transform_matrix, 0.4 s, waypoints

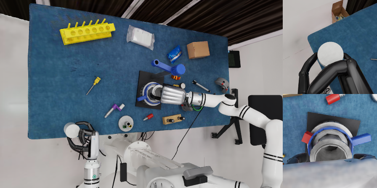R 405 13 116, 1 0 -100, -2 100 0, 87, tips -16 78 137, -27 151 147, -26 72 85, -38 80 64, -56 81 57. L 245 421 123, 35 62 -71, 87 -49 0, 55, tips 27 89 121, 48 139 139, 41 79 83, 54 82 67, 68 86 54. Camera 345 507 967, 6 -42 -91, -1 -91 42
right matrix: -1.000 -0.025 0.011 0.405 -0.025 1.000 0.004 0.013 -0.011 0.004 -1.000 0.116; gripper: 0.087; thumb: -0.016 0.078 0.137; index: -0.027 0.151 0.147; middle: -0.026 0.072 0.085; ring: -0.038 0.080 0.064; little: -0.056 0.081 0.057
left matrix: 0.349 0.869 0.350 0.245 0.614 -0.494 0.616 0.421 0.708 0.000 -0.706 0.123; gripper: 0.055; thumb: 0.027 0.089 0.121; index: 0.048 0.139 0.139; middle: 0.041 0.079 0.083; ring: 0.054 0.082 0.067; little: 0.068 0.086 0.054

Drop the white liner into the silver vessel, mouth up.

right matrix: -0.999 -0.027 0.044 0.400 -0.026 1.000 0.012 0.011 -0.044 0.011 -0.999 0.147; gripper: 0.093; index: -0.027 0.150 0.147
left matrix: 0.349 0.869 0.350 0.245 0.614 -0.494 0.616 0.422 0.708 0.000 -0.706 0.123; gripper: 0.010
